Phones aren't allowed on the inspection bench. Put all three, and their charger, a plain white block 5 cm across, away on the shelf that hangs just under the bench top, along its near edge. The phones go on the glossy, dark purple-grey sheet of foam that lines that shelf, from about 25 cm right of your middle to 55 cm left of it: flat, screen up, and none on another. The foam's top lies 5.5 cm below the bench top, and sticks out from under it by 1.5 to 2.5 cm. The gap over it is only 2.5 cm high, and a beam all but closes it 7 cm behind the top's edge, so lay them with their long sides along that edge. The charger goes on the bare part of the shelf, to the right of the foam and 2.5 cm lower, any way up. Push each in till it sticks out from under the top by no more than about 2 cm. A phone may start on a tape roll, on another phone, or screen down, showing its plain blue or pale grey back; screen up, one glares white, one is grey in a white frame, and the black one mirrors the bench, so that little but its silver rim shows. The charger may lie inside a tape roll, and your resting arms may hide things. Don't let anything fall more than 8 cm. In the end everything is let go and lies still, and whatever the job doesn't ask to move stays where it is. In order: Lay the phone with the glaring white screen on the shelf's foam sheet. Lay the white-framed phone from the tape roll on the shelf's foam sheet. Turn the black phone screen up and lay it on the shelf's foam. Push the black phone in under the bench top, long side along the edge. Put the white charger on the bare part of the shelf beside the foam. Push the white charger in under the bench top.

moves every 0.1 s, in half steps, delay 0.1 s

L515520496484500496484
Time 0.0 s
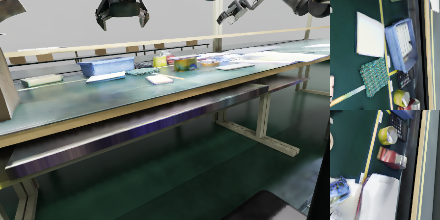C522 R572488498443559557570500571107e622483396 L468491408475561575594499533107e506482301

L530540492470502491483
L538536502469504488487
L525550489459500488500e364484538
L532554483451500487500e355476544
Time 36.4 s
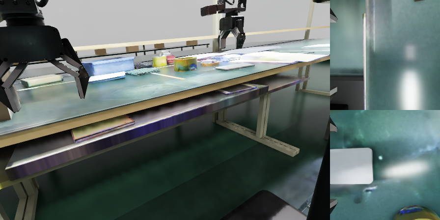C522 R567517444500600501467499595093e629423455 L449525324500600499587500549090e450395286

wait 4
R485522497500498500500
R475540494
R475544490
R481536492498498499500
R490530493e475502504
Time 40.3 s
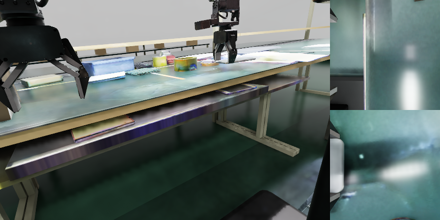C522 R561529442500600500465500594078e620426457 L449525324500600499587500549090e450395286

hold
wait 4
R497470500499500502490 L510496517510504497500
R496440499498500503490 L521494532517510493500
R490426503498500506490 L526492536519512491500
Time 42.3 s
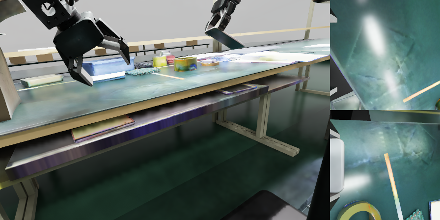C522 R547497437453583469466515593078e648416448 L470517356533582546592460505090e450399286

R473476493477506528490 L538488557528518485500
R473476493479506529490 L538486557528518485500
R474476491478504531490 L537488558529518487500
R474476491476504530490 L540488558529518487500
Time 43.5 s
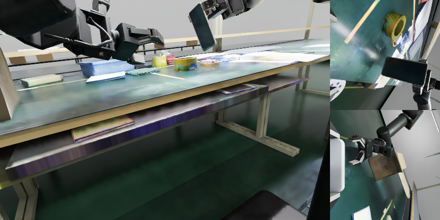C522 R528478433415516450457532584078e649429445 L494507392575528560565451442090e442431302

R445486468484500518490 L538486560529518487500
R440494464490500510490 L540486561529518487500e521578547
R460494476495500506490 L524492539517510493500e519552526
R487498488 L528496537512504494500
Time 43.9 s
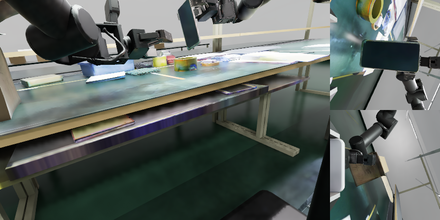C522 R517475427413501451454534582078e641437446 L502504403584509554552459425090e445445312

L541496542515508493500
L542490540515508493500
L537494534508504496500
L538496530
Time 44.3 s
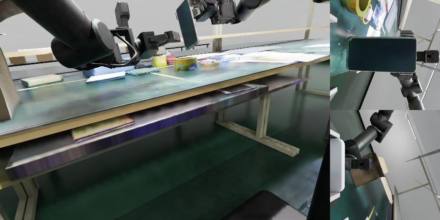C522 R516475427413500451454534582078e640438446 L510503410586501550547464420090e448452318

L537498524
L522498514503502500500
L520498510
L521500512
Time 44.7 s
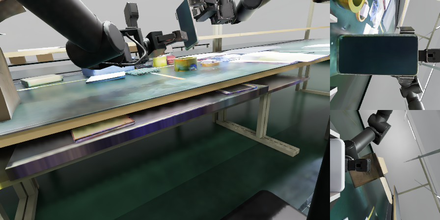C522 R516475427413500451454534582078e640438446 L516503414587500550546465419090e449455321

L522500511
L519500508
L515500506
L514500505
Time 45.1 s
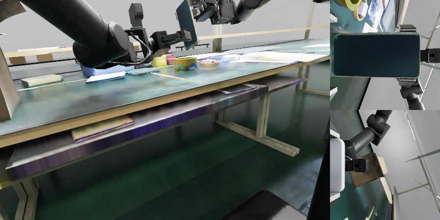C522 R516475427413500451454534582078e640438446 L519503416587500550546465419090e450457323

L514500505
L514500505
L514500505
L509500501
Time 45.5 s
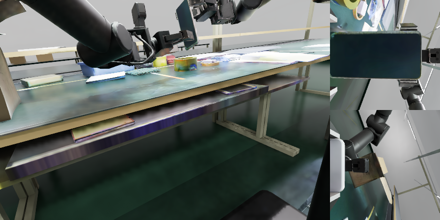C522 R516475427413500451454534582078e640438446 L521503418587500550546465419090e451457324

L504500501
hold
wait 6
L509502504
L516502509
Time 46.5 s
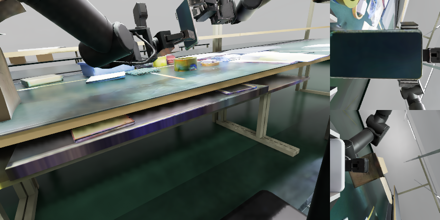C522 R516475427413500451454534582078e640438446 L522503418587500549546465419090e451458324

L514500508
L510500507
L510500507
L511500508502500501500
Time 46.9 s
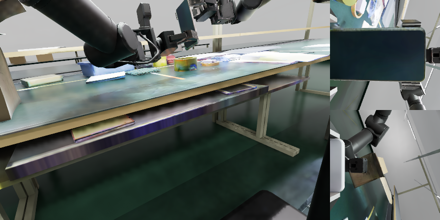C522 R516475427413500451454534582078e640438446 L525503420587500549546465419090e452459326

L506500505
L506500505
L508500506
L509500504
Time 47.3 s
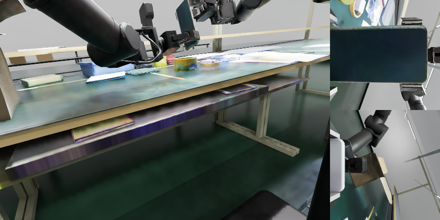C522 R516475427413500451454534582078e640438446 L526503421587500549546466418090e452460327

L504500501500500500460
L502500501500500500460
L500500500500500500460
L500500500500500500460
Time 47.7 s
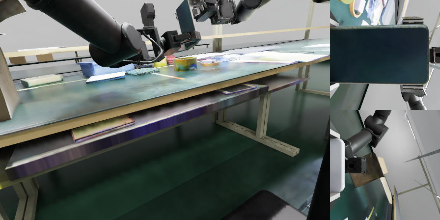C522 R516475427413500450453534582078e640438446 L527503421587500549546466418078e453460327

L500500500500500500460
L500500500500500500460
hold
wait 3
R500500500500500500524
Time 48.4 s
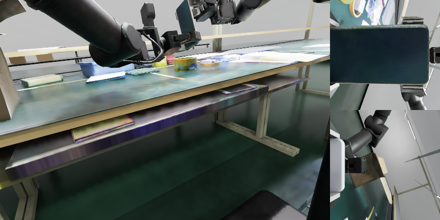C522 R516475427413500450453534582078e640438446 L527503421587500549546466418078e453460327

R500500500500500500524
R500500500500500500521
R500502500501500498507
hold
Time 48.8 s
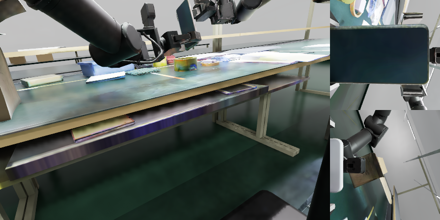C522 R516475427413500451454534582102e640438447 L527503421587500549546465418078e452460327

hold
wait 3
L477500481499500504490
L454500462497502508490
L442502454495502511490
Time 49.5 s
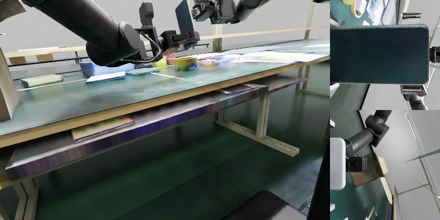C522 R516475427413500451454534582102e640438447 L524503419587502549547466418078e451458325

L465500473497502508490
R527500514 L477504466494504518490
R551500529 L476506448491506530490
R558506542500506497500 L475502450489506532490
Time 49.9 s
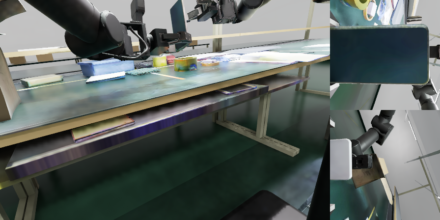C522 R520475428413500450453534581102e642436446 L517505411587514547549468419078e446450319

R556512545502512494500 L488500459490506527490
R549512538501512491500 L496498468492504521490
R540520536502518487500 L492500463491506526490
R531528542504526481500 L491502454489508532490
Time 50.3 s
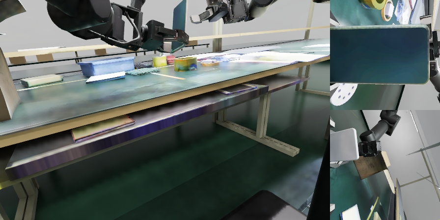C522 R530478437410506457462535585102e651432442 L514506402584535542552472419078e442440312

R530532544504530478500 L489500453488506533490
R530530541504530478500 L492500453487506535490
R530530541504530478500 L492500453489508536490
R528530543505530479500 L491498454490508535490
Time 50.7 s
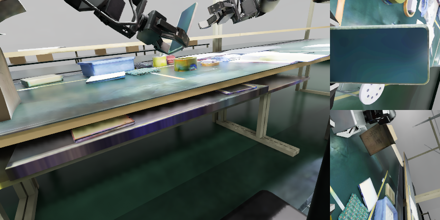C522 R536485446405522479488537592102e658427438 L512508392573559533554478419078e441430307

R527530541505530479500 L488498455490506535490
R528530540504528478500 L489498453490508535490
R528528540504528478468 L491498454490508535490
R527528541506530477468 L491500454490506535490
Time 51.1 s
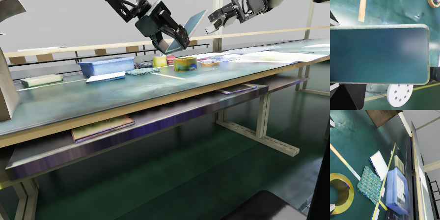C522 R542492456408538501515533593098e662424435 L509509381557579524555485418078e440425304

R527528541505530479476 L491500454490508535490
R527528541504530478493 L493500455490508535490
R527530541504530478500 L493500455490508535490
R525526540505528479500 L494500454488510533490
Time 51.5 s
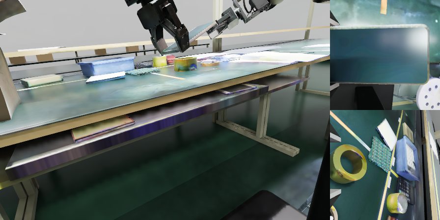C522 R549499465419553524542525588070e663422434 L506510371535593514555492417078e440428308

R524528539505528479500 L494506454488510533490e508576567
R521526540504528481500 L494512454490508535490e509570597
R519528538504528481500 L502530452491506530490
R521530540504526481500e483526510 L492546450490508535490e511536604
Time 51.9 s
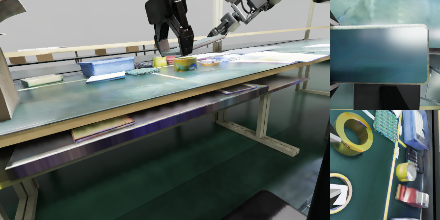C522 R555505474436564542563513576069e662423435 L506512361515599506552497415078e440439321

R510520524504516488500e489522505 L491540454490508527490e508522585
R508532523501514491500 L495548459490508520490e510520554
R507544527501516488500 L497550470493504510490e508516523
R506540526500514490500 L502542477
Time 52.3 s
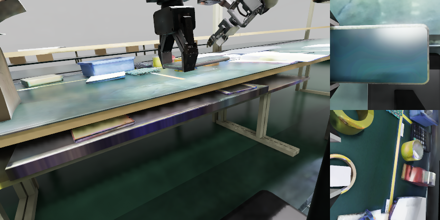C522 R558511481449569552574504567069e659427437 L505520355501600502549501413078e442443333

R501526516499508494500 L502524484498500503490
R499524512 L504520484e501500513
R497526508 L505524489e498492516
R495526506500502500500 L500522490
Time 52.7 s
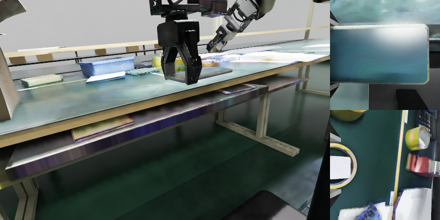C522 R559516485455570555578501563069e655431439 L506526353500600501550501413078e443445334

R497522505 L500516490
R496516502 L501512491
R498514503 L503512492e496486516
R496514502 L503512492e494484523
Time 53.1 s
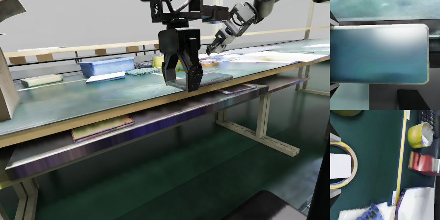C522 R559520486456570556578500562069e653433440 L507529352500600501550501413078e443445335

R496514502498500499500 L496512495
R496514502 L496512495
R496510502 L499506494
R497506500 L499502494e497490510
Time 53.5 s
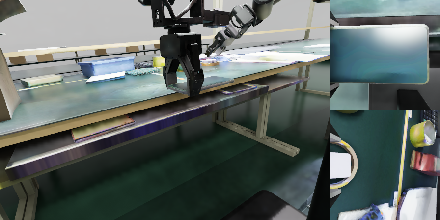C522 R558522487456571556578500562069e652434440 L507531351500600501549501413078e442443337

R497504498 L501500496e496488512
R498502496
R498502496
hold
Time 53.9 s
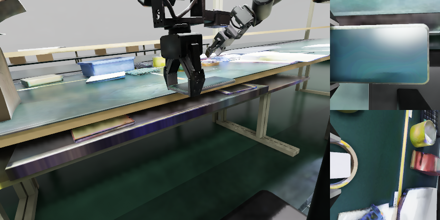C522 R558522487456571555578500562069e652434441 L507531350500600500549500413078e442443339

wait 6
L497528500
L497554500
L499564494
L501566491
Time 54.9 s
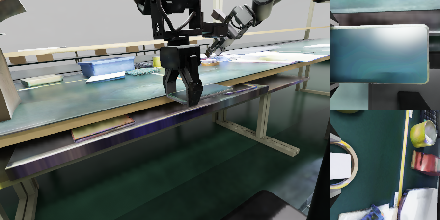C522 R558523487456571555578500562069e652434441 L506540351499600501549501413078e443444339

L500548493498490499490
L500532493498480499490
L500516497498470499490
L502506501500464500490
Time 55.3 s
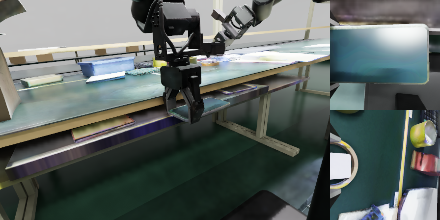C522 R558523487456571555578500562069e652434441 L506547350500600500557500418078e444447337

L500504503500462500490
L502504501501460498490
L499504504501460498490
L497504505500462500490
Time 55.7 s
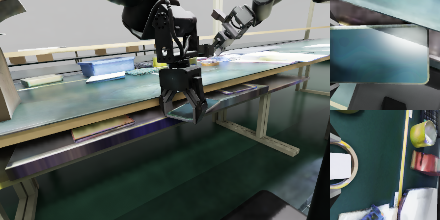C522 R558523487456571555578500562069e652434441 L506548350500600500578500437078e444448331

L493506510500462500490
L495506511500462500490
L493504513502462501490
L495504511500462500490
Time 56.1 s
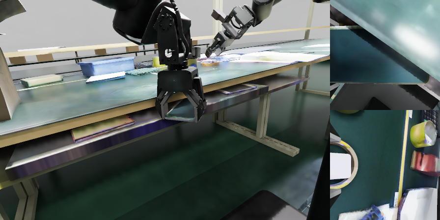C522 R558523487456571555578500562069e652434441 L505549352500600500593500464078e444448325

L497506505500478500490
L498510503e507508487
L502510501500500500517e507512490
L506508499500500500517
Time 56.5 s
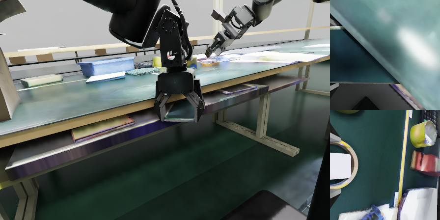C522 R558523487456571555578500562069e652434441 L505550353500600500596500473078e445448323

L500506497501482498514
L489506495501466498505
L474504484499460502500
L472502477499460502500
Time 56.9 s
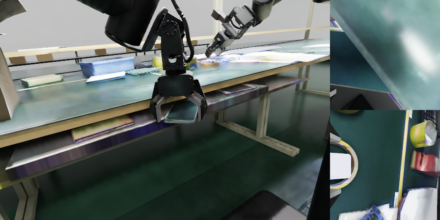C522 R558523487456571555578500562069e652434441 L504551352500600500599500488093e445448318

L464502474500460500500
L458500477500460500500
L453500483499460502500
L454500489500460500500
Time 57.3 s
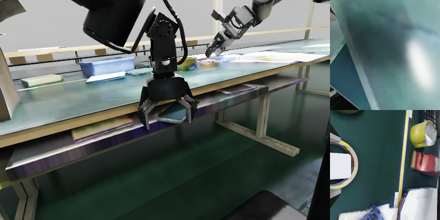C522 R558523487456571555578500562069e652434441 L496552347500600499598500521093e444442309

L469500495502478501500
L471500499500478503500
L470500503500472500500
L469500505502476501500
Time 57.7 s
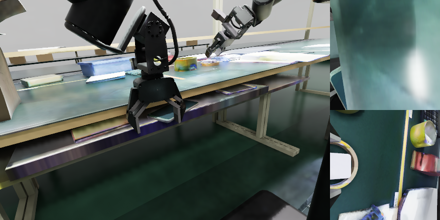C522 R558523487456571555578500562069e652434441 L491552346501600499593499537094e443438306

L471500509500484503500
L477500511502490501500
L476500512503494502500
L479500512503494502500
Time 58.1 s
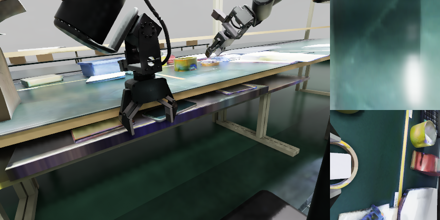C522 R558523487456571555578500562069e652434441 L487552347501600499588500547094e443436304

L485500511502494501500
L483500513
L481500513
L480498515
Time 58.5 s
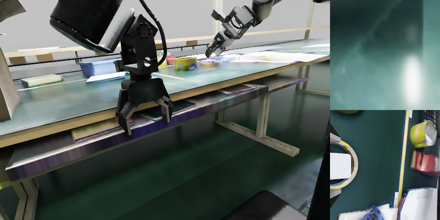C522 R558523487456571555578500562069e652434441 L485552347501600499587499549094e443436304

L486498512
L491500509
L495500506
L497500505
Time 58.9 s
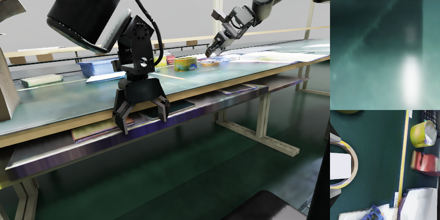C522 R558523487456571555578500562069e652434441 L483552348501600499587500549094e443435304

L497500505
L497498505
L497500505
L498500503
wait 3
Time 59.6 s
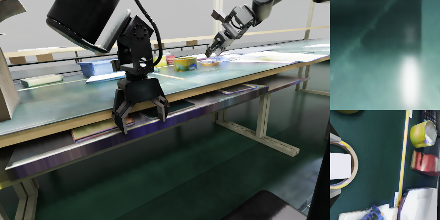C522 R558523487456571555578500562069e651435441 L483552349500600500587500549094e443435304

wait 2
R498512503
R495522506
R496526509
R497522510
R500512507501500498460
